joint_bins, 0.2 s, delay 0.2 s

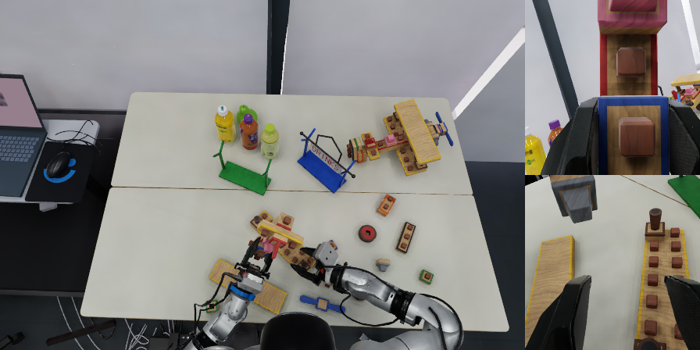R joints -48 -71 69 -28 73 -1 4, 253 -30 128, 44 82 -37, 82 -53 -19, 49. L joints 1 34 -26 -36 1 -11 17, 262 58 230, 83 -41 38, -32 -91 -28, 31. Camera 41 49 1048, 44 2 -90, 2 -100 -2

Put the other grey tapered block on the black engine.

148 119 130 126 130 109 114 155 128 128 128 128 128 128 128 52
